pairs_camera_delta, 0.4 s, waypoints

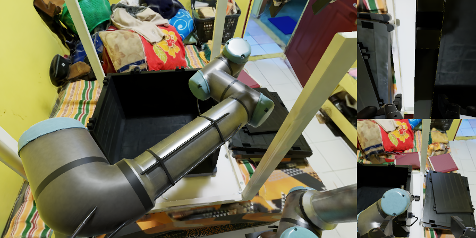R 235 -220 372, -6 18 98, 99 -10 8, 88. L 159 -87 787, -1 33 94, -100 8 -4, 60. Camera 871, 0 -64 -77

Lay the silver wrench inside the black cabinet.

L: position x=-8 y=-31 z=-40 rotation rx=+0.6 ry=-0.2 rz=-0.4 grip=+1
